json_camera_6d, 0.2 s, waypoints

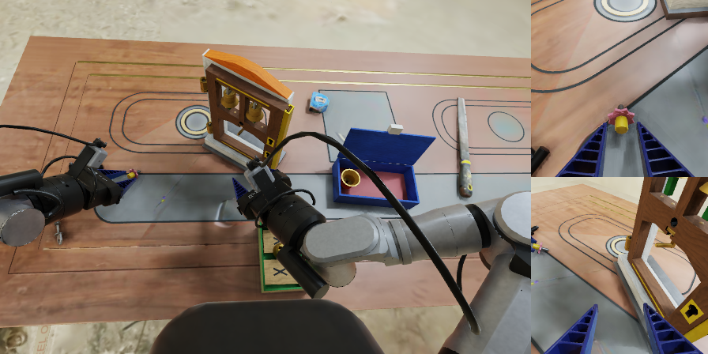R -50 -7 665, -58 -52 63, 77 -60 22, 49. L -353 -2 741, 37 -28 89, 83 53 -18, 33. Camera 723, 9 -43 -90
{"right": {"position": [-0.050, -0.007, 0.665], "rotation": [-0.259, -0.613, -0.746, 0.769, -0.598, 0.225], "gripper": 0.049}, "left": {"position": [-0.353, -0.002, 0.741], "rotation": [0.423, -0.799, -0.428, 0.828, 0.533, -0.176], "gripper": 0.033}}

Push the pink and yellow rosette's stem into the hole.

{"right": {"position": [-0.050, -0.007, 0.665], "rotation": [-0.259, -0.614, -0.745, 0.769, -0.598, 0.226], "gripper": 0.050}, "left": {"position": [-0.353, -0.002, 0.743], "rotation": [0.424, -0.795, -0.434, 0.827, 0.535, -0.172], "gripper": 0.000}}
